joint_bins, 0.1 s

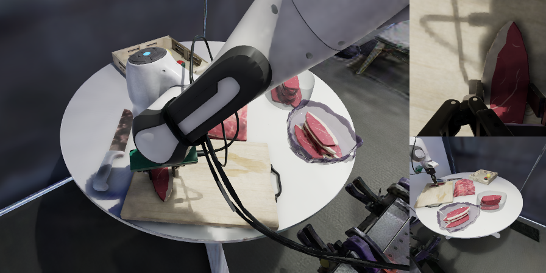R joints 31 50 -5 -91 6 141 52, 617 309 32, 0 0 -100, 46 89 0, 56. Camera 227 501 606, 54 -46 -71, -62 -78 3

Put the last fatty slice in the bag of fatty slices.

128 128 128 128 128 128 128 77
